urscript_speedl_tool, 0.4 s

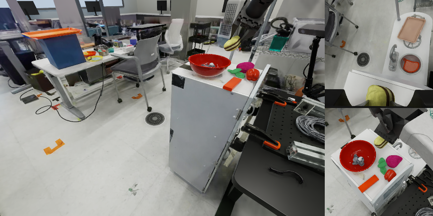R 292 119 583, 2 77 64, 86 32 -40, 32. Camera 226, -1 63 78, 100 1 0

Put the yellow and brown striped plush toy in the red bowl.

speedl(in_tool([-0.092, -0.079, -0.022, 0.31, -0.15, -0.20]), a=5)
rq_move(255)
